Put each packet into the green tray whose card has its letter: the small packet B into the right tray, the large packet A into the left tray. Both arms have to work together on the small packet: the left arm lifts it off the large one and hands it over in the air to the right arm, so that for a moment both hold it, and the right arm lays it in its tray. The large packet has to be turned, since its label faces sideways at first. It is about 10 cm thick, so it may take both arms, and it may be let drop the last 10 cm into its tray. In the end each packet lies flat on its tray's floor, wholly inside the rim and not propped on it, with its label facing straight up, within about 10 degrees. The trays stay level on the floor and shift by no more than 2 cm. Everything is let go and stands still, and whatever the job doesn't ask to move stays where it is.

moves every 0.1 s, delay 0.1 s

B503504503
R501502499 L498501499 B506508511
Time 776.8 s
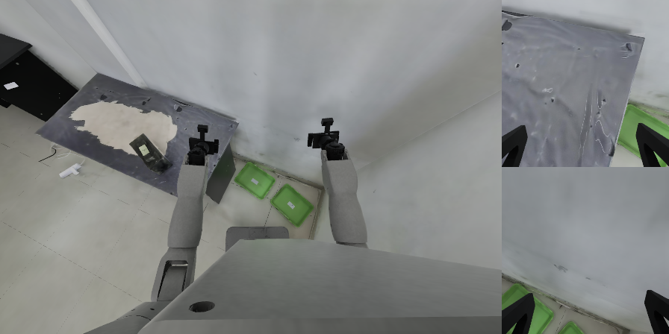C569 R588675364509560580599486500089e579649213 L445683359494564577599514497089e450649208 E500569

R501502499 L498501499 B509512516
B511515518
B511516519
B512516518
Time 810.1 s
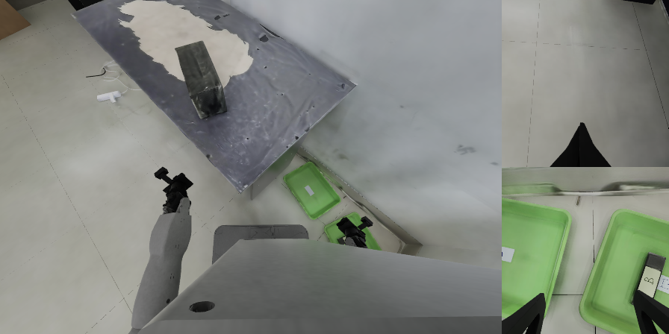C569 R637733260540579547571505430071e581630150 L418680308464566566576481562000e443638165 E500569

R488478512502494499500 L500486500494498492500e525510510
R485471519503491499500 L500481500494497490500e533513515
R490483511501494499500 L505486503498497493500
R490476514502492498500 L507481503497499493500
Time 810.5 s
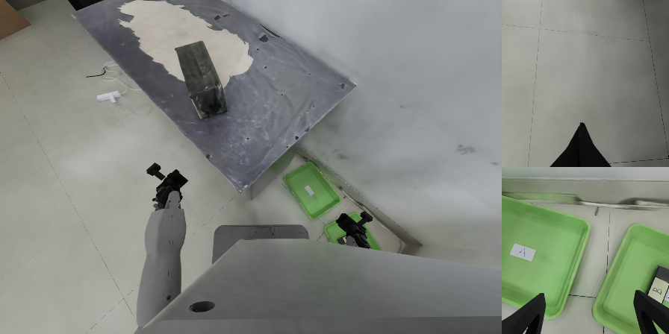C569 R632724265537576553577506437071e582628147 L417675308469574559571477566000e449641169 E500569

R483465522503488498500 L502472499494498491500
R478455529504485497500e507493492 L498455502496498493500e526513527
R481454530504486497500e506496495 L504448507500499495500
R479456528503487498500 L507447505503500497500
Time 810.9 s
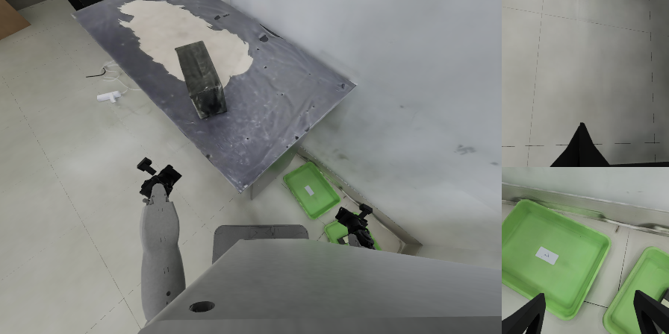C569 R624709275530573562588505452071e586625145 L417661307475581553569477568000e458643176 E500569

R488473516502492498500 L504464502500499497500e533486518
R488469518502491498500 L502458502502499500500
R494478510501494499500 L500470501499500500500
R488467518502491499500e506474508 L498460500502500501500
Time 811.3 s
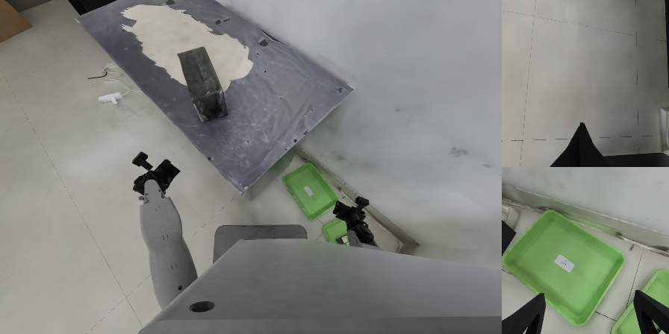C569 R618706282522570567593505464071e589626146 L418655308476581554568474568000e468646182 E500569

R494475513501495498500e499476509 L499469500498500500500
R487467519502492498500 L498461499501500501500
R489476513502494499500 L499469500498500499500
R489467517503492499500 L499460500501500501500
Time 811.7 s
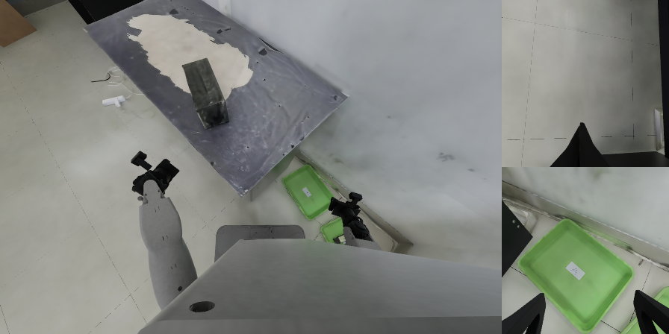C569 R613707288516568572597504475071e592628150 L418654308476580555568473568000e468646182 E500569

R496475512501495499500 L499469500500500501500
R499485506500497499500 L499482500496500499500
R492476513501494498500 L499470499500500500500
R490479510501494499500e500474510 L498472500498500500500
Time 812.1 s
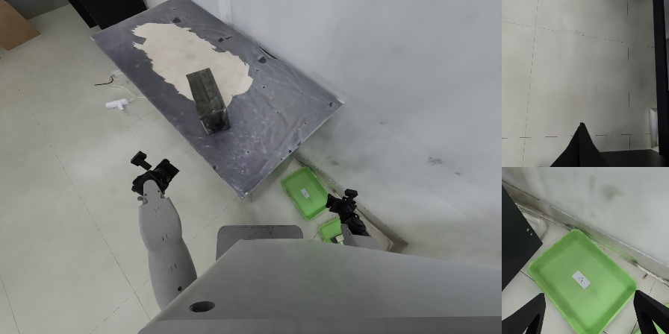C569 R611711292514567573598502480071e594630153 L418656307476581554568474569000e468646182 E500569

R489467517503493499500e503473510 L499458500502500501500
R496476511502497499500 L499469500497500500500
R492471513503495499500 L499461500501500501500
R493479509501496500500 L499470500499500500500
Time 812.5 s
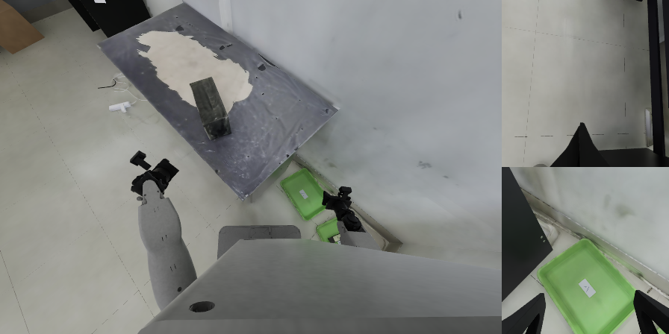C569 R607712297508564577599501488071e595632157 L418654308476580555568473568000e467646182 E500569

R498487505 L499482500496500499500
R498479509502497500500 L499469500499500500500
R495481506502497500500 L499472500498500499500
R493471510503496500500 L500458500502500501500
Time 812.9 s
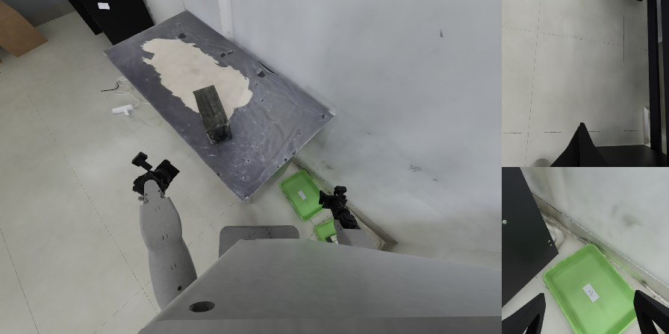C569 R605716300504561579600502493071e596633160 L418655307476580555568474568000e467646182 E500569

R496480507501497500500 L499469500498500500500
R495474509502496500500 L503464501498500500500
R493467512504496500500 L506458501501501502500
R495474508503497500500 L505468501499501501500
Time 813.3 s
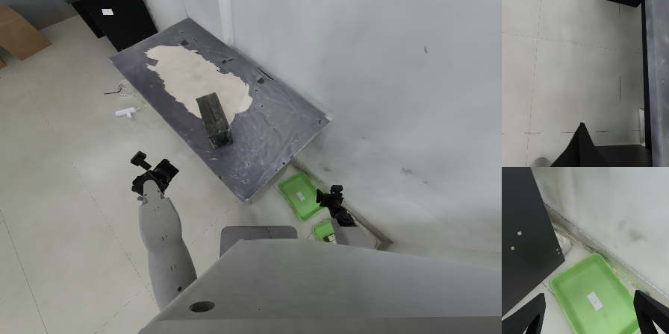C569 R603718303500559581600502498071e598635163 L419653308475579555569474568000e467646181 E500569

R495473509503497500500 L513475504501503503500
R493469510503496500500 L521478506504504506500
R491465513505495501500 L532486508507506508500e474487475
R492469511505495501500 L531493507509507510500e471487471
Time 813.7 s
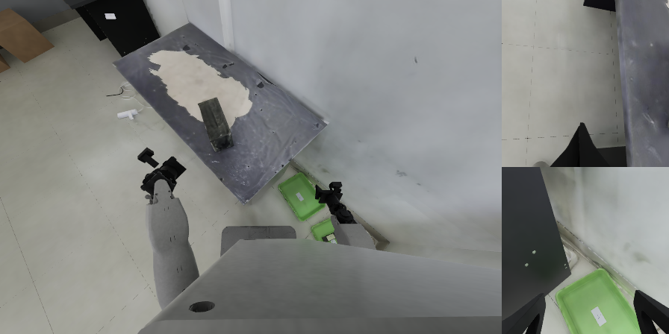C569 R599711309495553585600503504071e599635164 L428649311473574561573474563000e465645178 E500569

R495479506503497500500 L522499503506506509500
R496480506502497500500 L522502502505505509500
R494476509503497501500 L530501507508506509500
R494477509503497501500e501496500 L531502508507507508500e501492488
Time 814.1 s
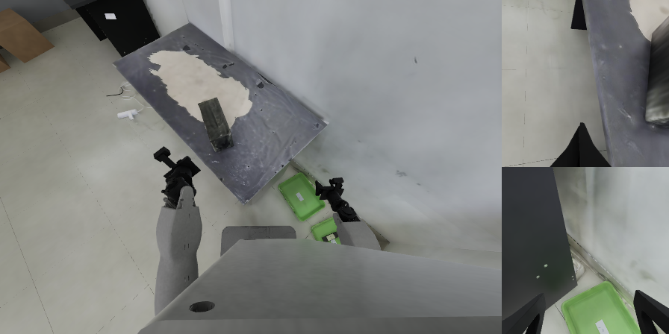C569 R596702312491549587600503509071e601634164 L441648314470562572582478553000e459642170 E500569

R494477508503497500500 L525504505506505509500e509493490
R495476508503497500500 L530502507508505509500
R495477508503497501500 L535503507507507506500
R496477508503497500500 L527504506506506509500e501495495
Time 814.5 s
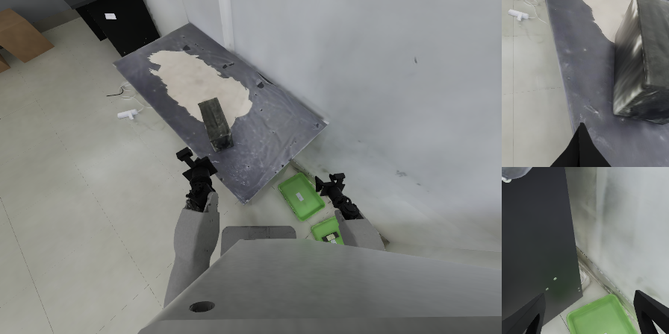C569 R593693315486545588599503514071e603633164 L454649317470551581588482544000e459641167 E500569

R496475509504497500500 L526501508508505511500e504496498
R495476509504497500500 L531503507507506507500
R496476509503497500500 L532504508506506506500
R495474510503496501500 L528501511508505509500e500500506
